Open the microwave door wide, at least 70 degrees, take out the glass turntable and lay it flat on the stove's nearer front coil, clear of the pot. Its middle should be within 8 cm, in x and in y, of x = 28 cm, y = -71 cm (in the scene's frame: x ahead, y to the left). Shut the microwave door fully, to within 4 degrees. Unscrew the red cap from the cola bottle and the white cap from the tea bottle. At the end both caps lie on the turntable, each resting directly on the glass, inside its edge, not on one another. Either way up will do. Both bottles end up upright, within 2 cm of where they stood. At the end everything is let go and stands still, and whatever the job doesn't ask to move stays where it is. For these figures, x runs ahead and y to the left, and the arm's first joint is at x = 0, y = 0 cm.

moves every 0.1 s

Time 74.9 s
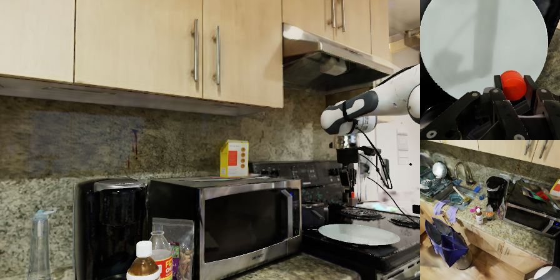C497 R634547509502600498433500426030e635479390

R534571546503502504490
R524566536504502503490
R517559527504502503490
R511544518504502503490
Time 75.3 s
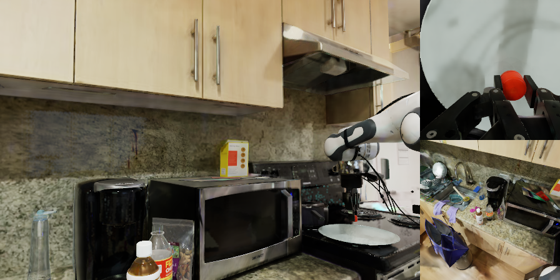C497 R639570517501600498433499426030e638491399

R508531512504502502490
R507518509504503502490
R507511506504503502490
R507507504504503502490
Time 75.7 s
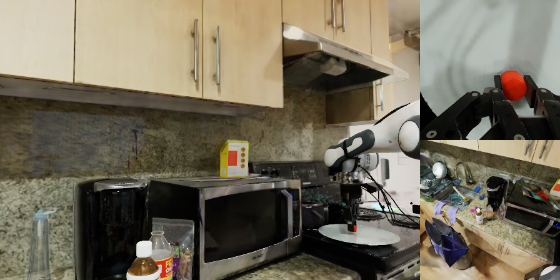C497 R639578519500600498433499425030e638495401

R507507503503503502490
R508504502503503502490
R508501502503503502490
R508499502503503502490
